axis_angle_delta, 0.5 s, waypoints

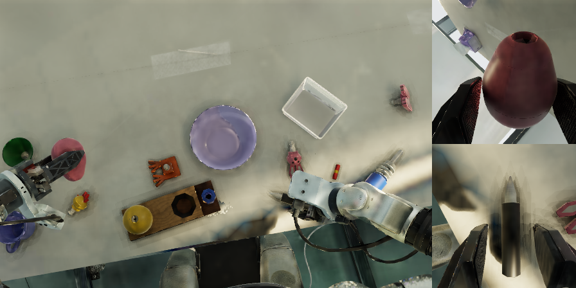R 181 -150 21, 18 48 -86, 88 -47 -8, 40. L 310 242 145, 53 -68 -51, 18 68 -71, 54. Camera 146 16 822, 21 -3 -98, -16 -99 0

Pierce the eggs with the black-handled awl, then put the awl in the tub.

right position: 0.1 0.4 -0.9; rotation: -0.65 0.71 -0.28 0.1; gripper: 3.4
left position: 0.0 0.0 0.0; gripper: 1.3
